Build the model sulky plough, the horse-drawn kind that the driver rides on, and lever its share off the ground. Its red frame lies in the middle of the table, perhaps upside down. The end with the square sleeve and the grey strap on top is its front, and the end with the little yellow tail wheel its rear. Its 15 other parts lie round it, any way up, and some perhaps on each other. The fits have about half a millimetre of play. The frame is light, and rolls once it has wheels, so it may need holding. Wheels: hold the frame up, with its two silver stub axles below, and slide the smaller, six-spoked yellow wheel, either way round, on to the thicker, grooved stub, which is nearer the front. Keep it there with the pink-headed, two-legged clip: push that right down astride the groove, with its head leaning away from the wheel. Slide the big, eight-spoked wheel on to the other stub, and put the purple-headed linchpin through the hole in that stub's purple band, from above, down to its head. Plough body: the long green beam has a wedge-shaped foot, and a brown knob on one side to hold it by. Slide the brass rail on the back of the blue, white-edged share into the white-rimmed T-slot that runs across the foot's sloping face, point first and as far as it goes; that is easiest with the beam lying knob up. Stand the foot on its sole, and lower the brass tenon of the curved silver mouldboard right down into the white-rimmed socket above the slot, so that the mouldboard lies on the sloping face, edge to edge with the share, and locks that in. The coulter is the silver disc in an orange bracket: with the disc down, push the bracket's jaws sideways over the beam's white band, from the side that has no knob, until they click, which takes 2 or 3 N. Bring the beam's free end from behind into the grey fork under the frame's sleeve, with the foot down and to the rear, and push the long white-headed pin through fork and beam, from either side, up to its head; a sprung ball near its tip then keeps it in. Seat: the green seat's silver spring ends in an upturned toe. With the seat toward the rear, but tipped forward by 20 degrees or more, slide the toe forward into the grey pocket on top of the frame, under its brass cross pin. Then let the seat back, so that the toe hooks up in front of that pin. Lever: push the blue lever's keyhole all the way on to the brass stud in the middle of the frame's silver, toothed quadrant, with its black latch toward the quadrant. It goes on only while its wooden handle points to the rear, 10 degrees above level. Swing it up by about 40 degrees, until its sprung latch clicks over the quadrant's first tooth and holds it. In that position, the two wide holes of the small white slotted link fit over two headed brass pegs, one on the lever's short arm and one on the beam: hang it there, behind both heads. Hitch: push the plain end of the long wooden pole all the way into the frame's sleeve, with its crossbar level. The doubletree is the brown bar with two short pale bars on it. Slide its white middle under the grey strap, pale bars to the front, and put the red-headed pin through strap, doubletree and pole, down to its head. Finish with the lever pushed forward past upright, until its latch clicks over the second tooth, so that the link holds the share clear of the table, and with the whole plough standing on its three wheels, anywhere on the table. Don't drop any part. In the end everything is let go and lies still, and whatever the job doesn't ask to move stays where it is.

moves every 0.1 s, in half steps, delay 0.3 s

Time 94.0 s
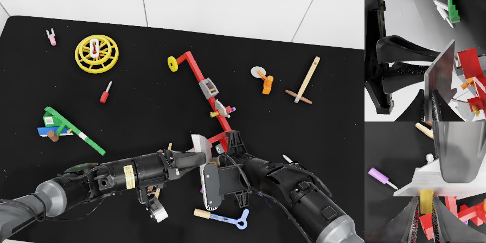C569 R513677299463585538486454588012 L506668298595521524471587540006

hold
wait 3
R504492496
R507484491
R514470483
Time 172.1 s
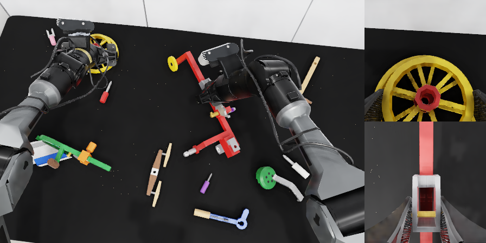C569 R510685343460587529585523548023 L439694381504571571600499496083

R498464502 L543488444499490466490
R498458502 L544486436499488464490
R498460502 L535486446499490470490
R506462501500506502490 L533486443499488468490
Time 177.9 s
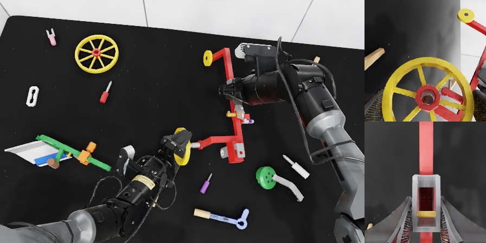C569 R524678340464587534593533514023 L495685311549548573525412541083

hold
hold
L500500502
L502500504
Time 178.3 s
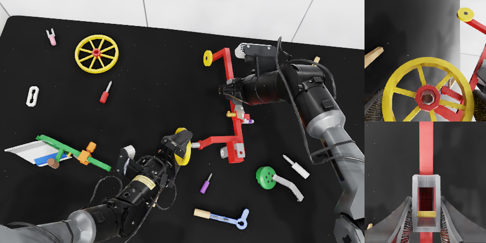C569 R524678340464587534593533514023 L495685310549548573525412541083

L506500503
L508500503
L510498503
L513496505
L515494507
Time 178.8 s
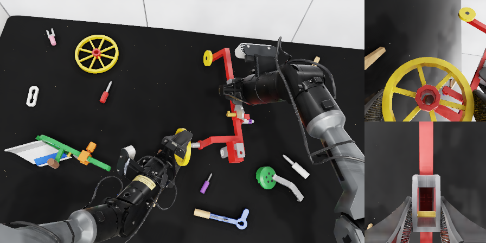C569 R524678340464587534593533514023 L496686310549548573525412541083

L515494507
L514492505
L516492504
L514492503
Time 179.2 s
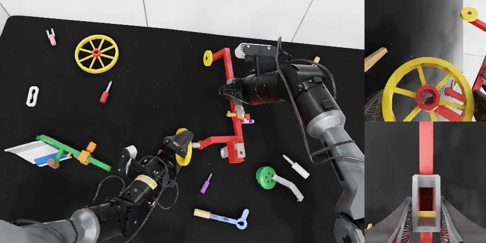C569 R524678340464587534593533514023 L496687311549549573526413541083

L514492501
L514492501
L512492499
L512492499
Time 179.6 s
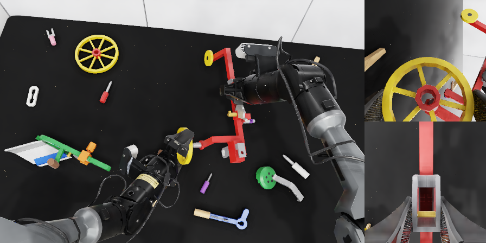C569 R524678340464587534593533514023 L496687311548548573525413542083

L514492499
L512492499
L510492499
R496500498 L508492499
R496500498 L508494499
R496500498 L506496497
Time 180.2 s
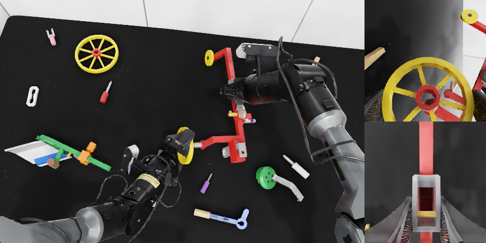C569 R525678340465587534594532514023 L497687312548548573525413542083

R494500499 L506496497
R494500499 L504498498
R496500498 L504498498
R496500498 L504498498
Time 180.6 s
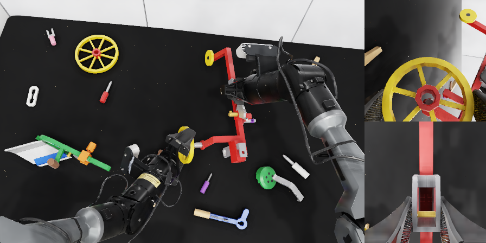C569 R525678340465587534594532515023 L497687312548548573524412541083

R496500498 L504498498
R496500498
R496500498
R496500500
L494496497
L486494497
L486494497
L480498498
R517504506503494494490 L470502499
R523504508503496492490 L466500501
R523504510505496491490 L464502503498494500490
R521506510505496491490 L464504505498492500490
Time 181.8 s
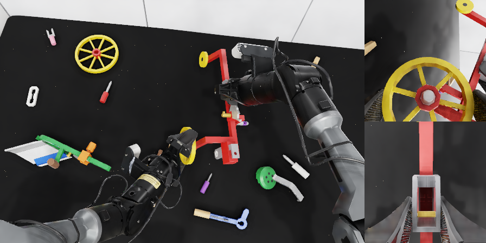C569 R521677338462586532592537512023 L498685311550547573525412540083

R521506510505498491490 L471506507498492500490
R521506510505498493490 L474508506498492500490
R519506510505498493490 L474508506498492500490
R519504508503498494490 L475506508498492500490
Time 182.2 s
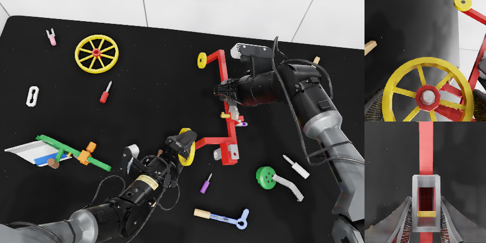C569 R520677338461587532592537512023 L498685310551547572526412539083

R519504508503498494490 L473508509498492500490
R517504508503498494490 L473506509498492500490
R517504508504500496490 L473506509498490500490
R515504509 L473506509496490500490
R515504509 L473506509498492500490
